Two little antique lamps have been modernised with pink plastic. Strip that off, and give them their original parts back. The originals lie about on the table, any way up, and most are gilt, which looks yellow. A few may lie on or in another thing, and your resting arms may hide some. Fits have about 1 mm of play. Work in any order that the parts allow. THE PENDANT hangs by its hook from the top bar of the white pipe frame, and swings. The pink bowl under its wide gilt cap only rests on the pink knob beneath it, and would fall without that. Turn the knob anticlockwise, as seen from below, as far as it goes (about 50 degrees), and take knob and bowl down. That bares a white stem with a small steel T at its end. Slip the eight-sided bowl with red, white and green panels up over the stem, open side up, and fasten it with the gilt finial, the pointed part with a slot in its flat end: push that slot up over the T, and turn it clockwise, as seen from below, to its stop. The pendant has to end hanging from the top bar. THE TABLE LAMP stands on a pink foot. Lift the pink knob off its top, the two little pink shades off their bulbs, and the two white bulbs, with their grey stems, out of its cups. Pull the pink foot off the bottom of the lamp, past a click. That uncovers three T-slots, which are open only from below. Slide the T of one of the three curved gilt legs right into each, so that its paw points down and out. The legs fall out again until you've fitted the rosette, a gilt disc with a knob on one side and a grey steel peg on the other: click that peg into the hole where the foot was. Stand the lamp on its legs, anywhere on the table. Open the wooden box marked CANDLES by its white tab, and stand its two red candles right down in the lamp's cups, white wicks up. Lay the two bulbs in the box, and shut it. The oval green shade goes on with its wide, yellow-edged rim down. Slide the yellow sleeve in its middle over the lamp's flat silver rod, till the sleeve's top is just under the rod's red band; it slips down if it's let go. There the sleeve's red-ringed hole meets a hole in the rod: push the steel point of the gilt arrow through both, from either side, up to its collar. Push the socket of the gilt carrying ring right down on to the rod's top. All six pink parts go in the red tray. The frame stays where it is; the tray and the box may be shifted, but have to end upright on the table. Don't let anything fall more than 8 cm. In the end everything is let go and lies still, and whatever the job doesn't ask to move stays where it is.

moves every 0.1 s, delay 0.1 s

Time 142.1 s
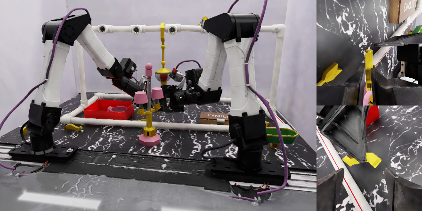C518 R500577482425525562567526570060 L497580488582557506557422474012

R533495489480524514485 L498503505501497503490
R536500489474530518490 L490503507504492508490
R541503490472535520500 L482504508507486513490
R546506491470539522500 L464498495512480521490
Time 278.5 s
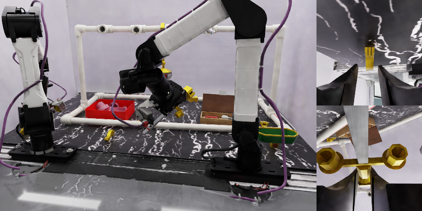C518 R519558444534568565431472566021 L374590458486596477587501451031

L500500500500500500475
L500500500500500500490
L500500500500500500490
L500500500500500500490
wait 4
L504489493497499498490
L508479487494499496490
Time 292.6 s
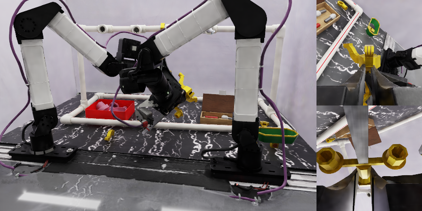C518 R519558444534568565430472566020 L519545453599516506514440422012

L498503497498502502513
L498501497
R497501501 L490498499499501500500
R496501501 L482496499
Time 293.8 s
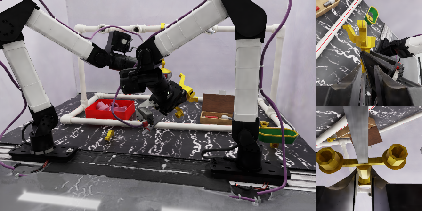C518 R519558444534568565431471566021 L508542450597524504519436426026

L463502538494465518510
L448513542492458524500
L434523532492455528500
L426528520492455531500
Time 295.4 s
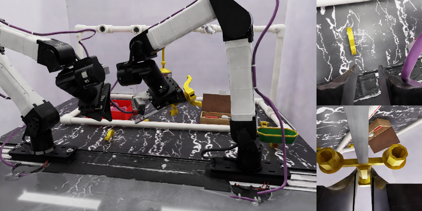C518 R519559445541577548461467586021 L456572432540563566591480464038

R497509482486540514490 L498532511505487492500
R495509482485541513490 L496523513505488494500
R493508481485542512490 L500508512506491494500
R492508480485542512490 L503500511507494495500
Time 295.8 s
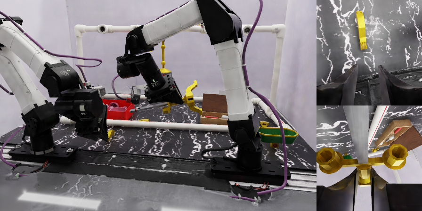C518 R517560446543586528497470595021 L453586432534563569594481471038

R490507479484542512490 L504494510507496496500
R489506478484542512490 L504493510508497497500
R486505479484542512490 L502493510509498499500
R484505479483543512490 L501493511509498499500
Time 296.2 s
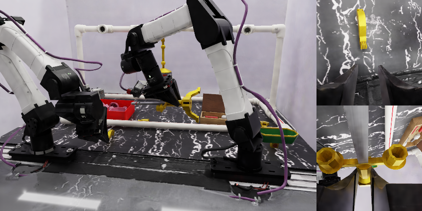C518 R515563446539592507534479592021 L453587432535563570594477474038

R482503480483543513490 L501493510508498499500
R480502481482543513490 L502493508506499499500
R478501483483543514490 L502494505504499499500
R475500485483543515490 L502496502
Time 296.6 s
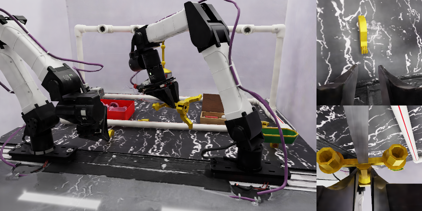C518 R513565447527595488566490574021 L453586434534559574594478474038

R472500488484543516490 L502497501
R469499491486544518490 L502498499
R470498493488542518490 L502498499
R471497495489540518490 L502498498
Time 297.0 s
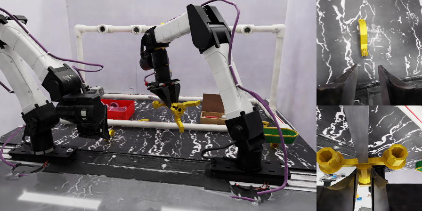C518 R511566448513596475587501550021 L454586435534557575594479474038

R477496491489532516490 L501499498
R482492488490526514490
R483488487492518512490
R482484487494513512490
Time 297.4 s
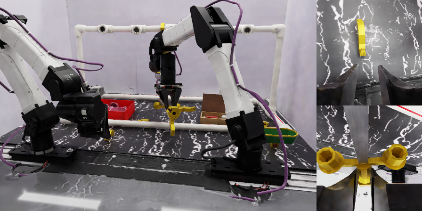C518 R509569450499595470597508522020 L454585435534557575594478474038

R481483488495509512490
R482484487495507511490
R484485487494506510490
R484485487494506510490
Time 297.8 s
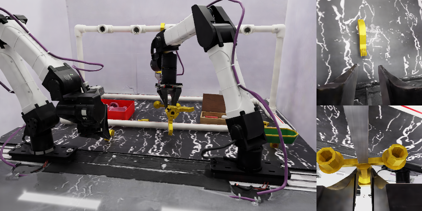C518 R509569450495595470598510516020 L454585435534557575594478474038

R485486488494505510490
R487488489494504509490
R490492490494503507490
R493496492495502504490
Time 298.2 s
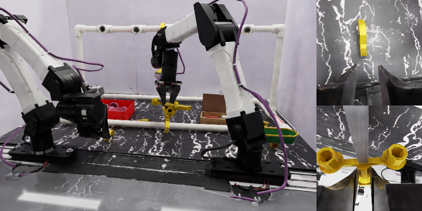C518 R506566449490595470598515513020 L454585435534557575594478474038

R496498494496501503490
R498499496497501501490
R499500498
hold
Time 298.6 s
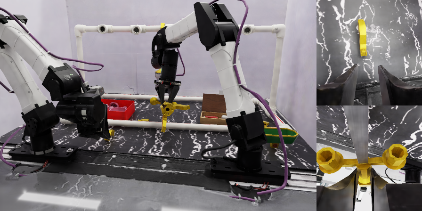C518 R505565447485593466598519511020 L454585435534557575594478474038

hold
R501502501
R501502501
R501502501
R501502501
R501502501
R501501501
R501501501
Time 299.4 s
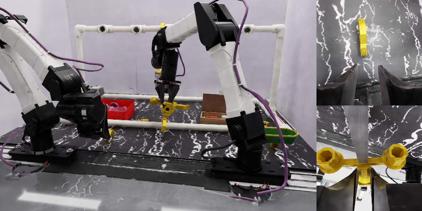C518 R505565447485593466598519510020 L454585435533558575594478475038

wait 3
L501503506502498504500
L501507512503496509500
L502507511503497508500
L503508511503497509500
L504507509502499507500
L505505510502498507500
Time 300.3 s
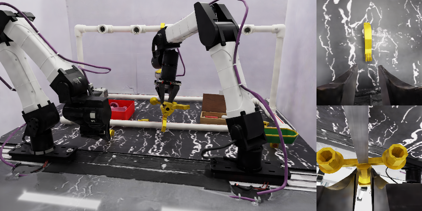C518 R505565447485593466598519510020 L453588438524558578597488479038

L504505509502498506500
L504505508501499506500
L504504507501499506500
L503505508502498506500
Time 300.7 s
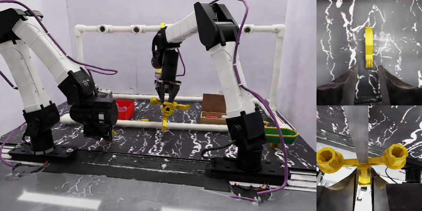C518 R505565447486593466598519510020 L454590441517558580598496482038

L503504508502499506500
L502503506501499504500
L501501504
L502499502
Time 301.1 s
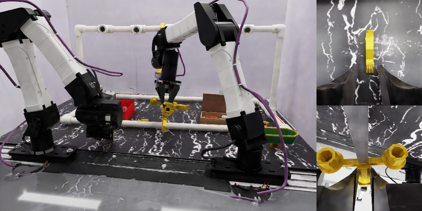C518 R505565447486593466598519510020 L454591442512558580599501484038

L501500502
hold
hold
hold
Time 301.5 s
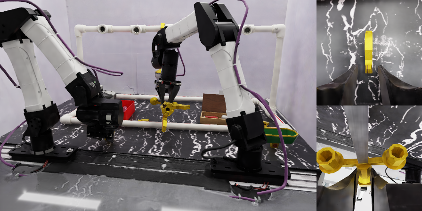C518 R505565447486593466598519510020 L454591442512558580599501484038

hold
L499500501501500500462
L499500501501500500462
L499500501501500500475
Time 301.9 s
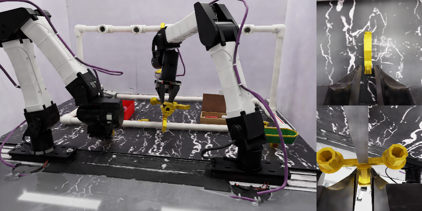C518 R505565447486593466598519510020 L455591443513558580599501484026

L499500500501500500490
L499500500501500500489
L498500500501500500489
L499500501
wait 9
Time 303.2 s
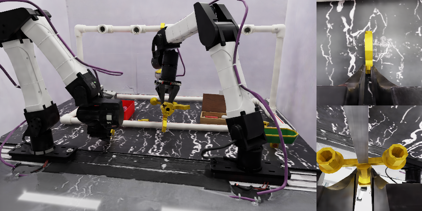C518 R505565447486593466598519510020 L454591443513558581599502484012

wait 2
L492492500499500504490
L485483500499500509490
L495476491493501504490
L510471482486502498490
L534466467474503486490
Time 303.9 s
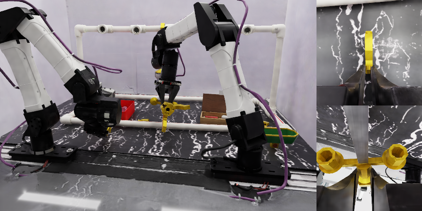C518 R505565447486593466598519510020 L452587443510558581599505484012

L548465457465504479490
L557461449458505474490
L562458446454507472490
L564453445453509470490
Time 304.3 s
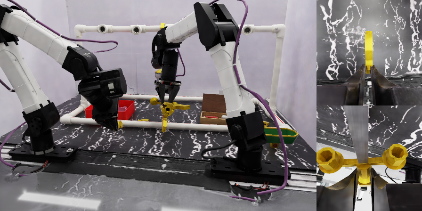C518 R505565447486593466598519510020 L465577434526574563597479485012

L567448444453510468490
L567442446455512466490
L566437447457512466490
L562439459462511468490
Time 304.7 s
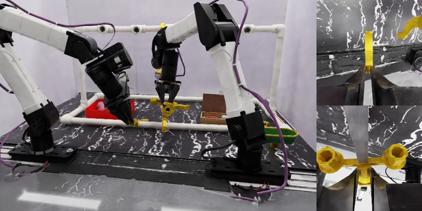C518 R505565447486593466598519510020 L480567423546583531588453496012

L558442470468510471490
L549452485476509476490
L540460494482508481490
L529465501488509484490
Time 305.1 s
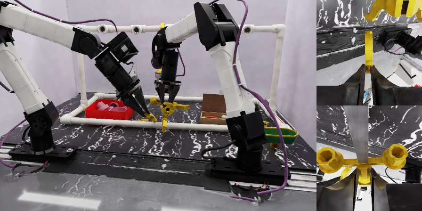C518 R505565447486593466598519510020 L492560418561579509578438509012

L521467505492509485490
L517470510495508486490
L514472514497506487490
L514473508498507488490
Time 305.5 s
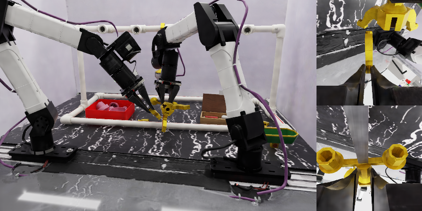C518 R505565447486593466598519510020 L494558423564577504576436514012

L514474501498507489490
L515473494499508489490
L515473492499508489490
L515473493499508489490
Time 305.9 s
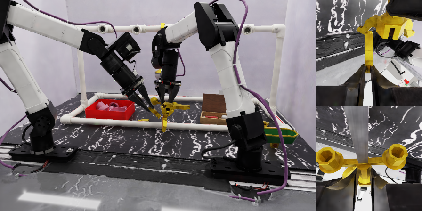C518 R505565447486593466598519510020 L494559426564577504576436515012

L515473493499507489490
L514475494499506489490
L510482496499505492490
L505490496499503496490
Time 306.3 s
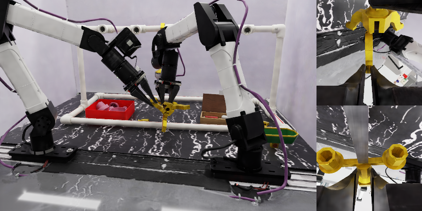C518 R505565447486593466598519510020 L497554425569572501572431512012

L501496498
hold
hold
L499501501
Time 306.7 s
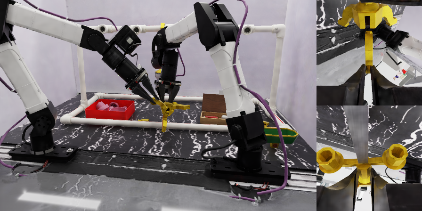C518 R505565447486593466598519510020 L498552424571570499570429511012

L499501501
L499501501
L499501501
hold
L499501501
L499501501
L499501500
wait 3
L499501501
L500500502
L500500504
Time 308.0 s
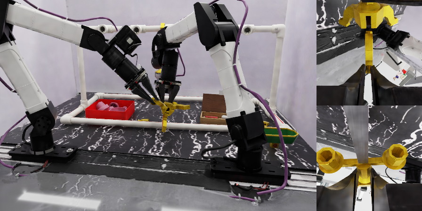C518 R505565447486593466598519510020 L498552424571570499570430511012

L500500505500498500490
L500500506
L501501505
L501501506
L501501506500498500490
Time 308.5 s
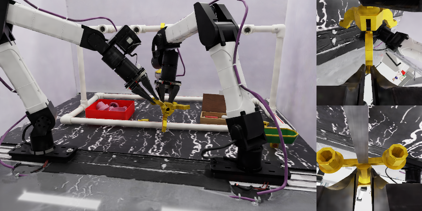C518 R505565447486593466598519510020 L498552426571570500570429512012

L501501504
L501502502
L501501502
L501501502
L501501501
L501501501
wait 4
L501500502
L500500503
L500500504
L500500505500499500490
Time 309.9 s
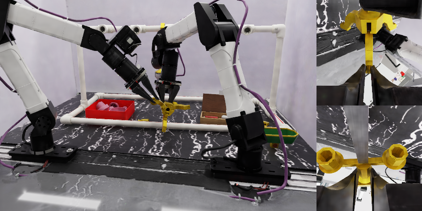C518 R505565447486593466598519510020 L498552427571571500570430513012

L500500507
L499501509
L499500509
L498501508
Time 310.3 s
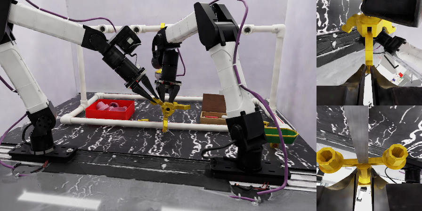C518 R505565447486593466598518510021 L498552429571571502570430515012

L499500505
L499500504501504500490
L499500504500504500490
L499500504501504500490
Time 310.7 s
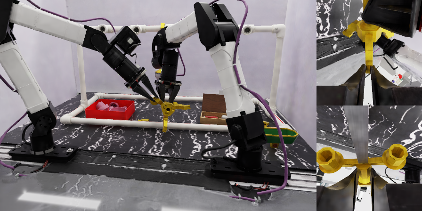C518 R505565447486593466598518510020 L498552432571571502570430515012

L499500503
L499500502
L499500502
L499500502
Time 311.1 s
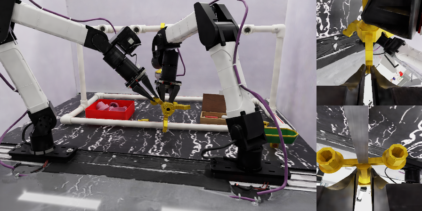C518 R505565447486593466598518511020 L498552432571571500570430514012

L499500502
L499500502
L499500502
L499500502
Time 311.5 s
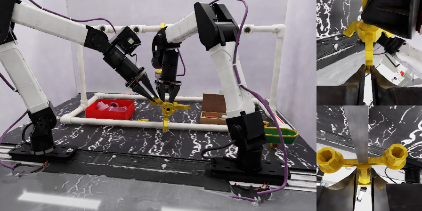C518 R505565447486593466598518511020 L498552432571571500570430513012

hold
hold
L500500501500499500514
L499501501500499500514
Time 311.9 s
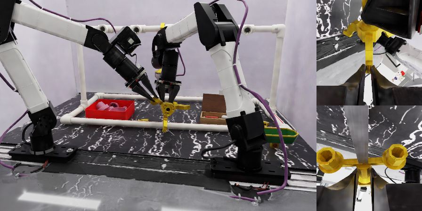C518 R505565447486593467598519511020 L497552432571571500570430512012

L495503499499500502513
L492504493497501504500
L484499490497503504500
L477494489497503505500
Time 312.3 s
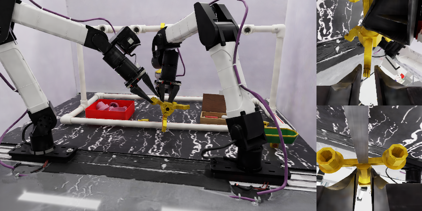C518 R505565447485593466598520510020 L497553434570572502571431513024

L470485490501506505518
L467478490504509505518
R498501502501502500490 L454490499509511509513
R495501503500505500490 L442507508511512515500
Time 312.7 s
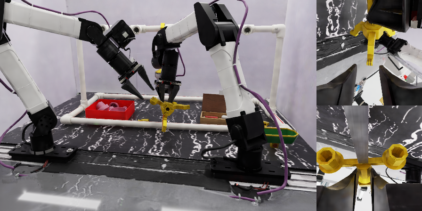C518 R505565447485593466598519510020 L491547435568573504573432509042

R485500505501512502490 L428525517512512522500
R476499508501518504490 L423532520513513525500
R466496513502525507490 L422532522513514526500
R460494517503529509490 L422529523514515526500
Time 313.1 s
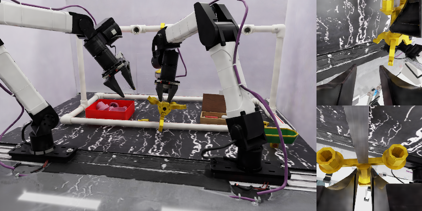C518 R503565447483593466598518502021 L475550443558581511581442500042

R457490519503533511490 L422526525514515526500
R455486520504534512490 L422524527514515526500
R454482521504535514490 L423523528514515527500
R453476523505535515490 L424523529514515527500
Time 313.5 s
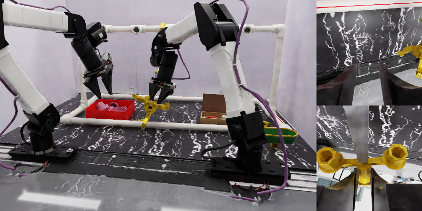C518 R494565452472592472594521474021 L453556456539589522592463488042

R451472527505535517490 L425525527512515528500
R450470531505535518490 L425528527510515528500
R449470533505533519490 L425528528510514528500
R449469535506532520490 L426526531510513527500
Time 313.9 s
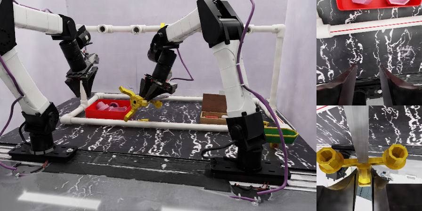C518 R483562457458589485577526442021 L426561470514592536597493478042

R452468534506528521490 L425521535512511527500
R455467533507525521490 L425517539513509527500
R462468529508518519490 L429518538512507526500
R468470525509513517490 L435520536511505525500
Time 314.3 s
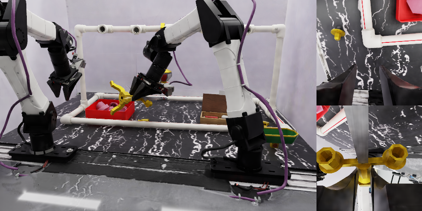C518 R475562463450586495558529424021 L405565479495589545595518476042

R475471519510507515490 L451529529507505521500
R481473514510504513490 L464536522503505517500
R485475511510501511490 L480539512499505511500
R486475510510500511490 L490539504497504507500
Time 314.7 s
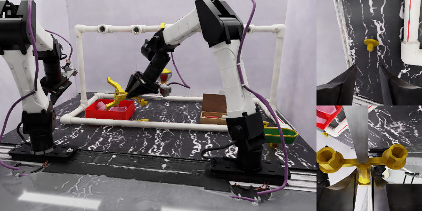C518 R470560467446584500547531418020 L385573488475582551588541476042

R486475509511499510490 L498527499498503504500
R486475509511499510490 L502517498499503502500
R487476509511499510490 L504510498
R488477509510499509490 L505509496
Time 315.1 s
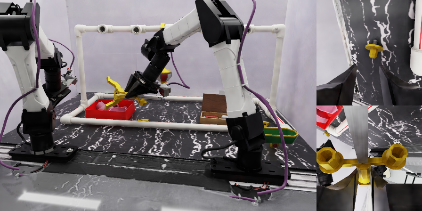C518 R469559467444583502546533418020 L382579490472581551585546474042

R490482509508499508490 L506511494
R492490509506499506490 L506512493497501498500
R494497507504500503490 L506510493497501498500
R497501505 L505507496
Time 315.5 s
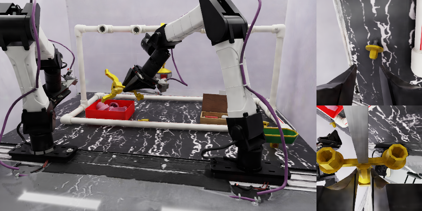C518 R467554468439579507545541421020 L382580489472581551585546474042

R499503503 L504505497
R500504501 L503503498
R501504501 L503502499
R501504500 L502501500
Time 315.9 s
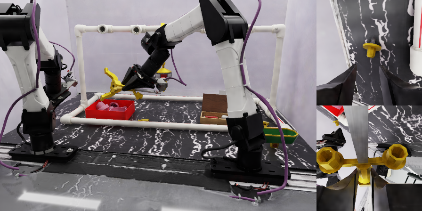C518 R466553469437577508544544422020 L382581488472582550585546473042

R501504500 L502501500
R501504500 L502501500
R501504500
R501504500
R501504500
R501503500
R501503501
R501502501
R501502501
R501502501
R501502501
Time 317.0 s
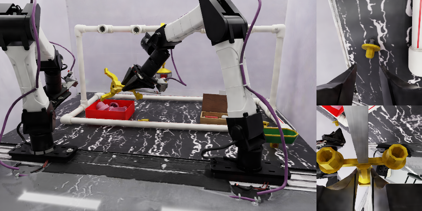C518 R466554469438578508544543421020 L383581488472582550585545472042

R501502501
hold
L498506502498502500500
L496512504495504500500
L496511505495504500500
L494509508496505500500
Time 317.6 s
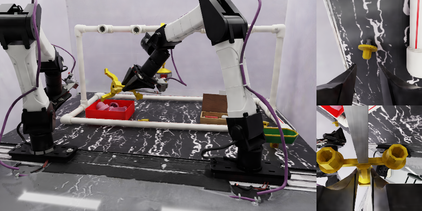C518 R467554469438578508544543421020 L384584488474585546585542470042

L492503512498506501500
L490500514499506501500
L489497515501505502500
L489496516502504502500
